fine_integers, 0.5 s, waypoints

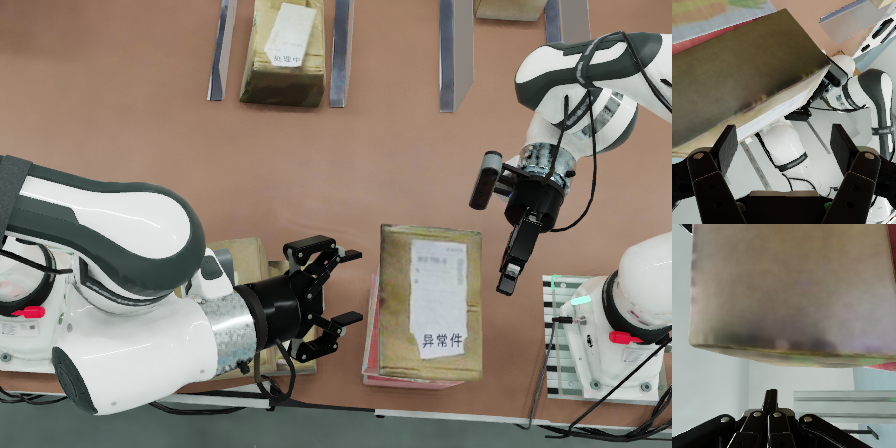R -33 -252 317, -91 37 16, -18 -2 -98, 0. L -59 -41 398, 39 -75 -53, 84 5 53, 79. Camera -231 -14 1160, 31 0 -95, 4 -100 1
-3292,-25190,31738,-12780,-7751,10446,0,-5858,-4053,39775,16660,13467,-2435,7940

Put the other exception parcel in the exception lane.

-5560,-24558,32918,-12335,-7535,10168,1,-7367,-3370,40144,17071,13556,-2476,7855
